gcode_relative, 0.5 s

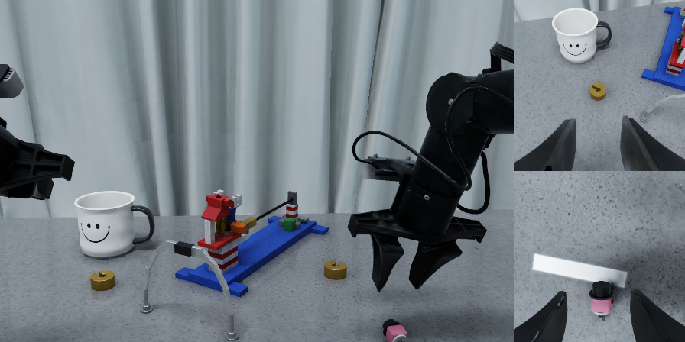R 298 -154 78, 23 19 -95, 20 -97 -14, 43. L 280 259 199, 81 -15 -57, -19 -98 -1, 32. Camera -287 31 369, 96 -3 -27, -3 -100 0

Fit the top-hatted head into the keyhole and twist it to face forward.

T1 G91 G1 X0.2 Y-0.2 Z0.4 A-0.2 B-0.1 C0.1 S43.7
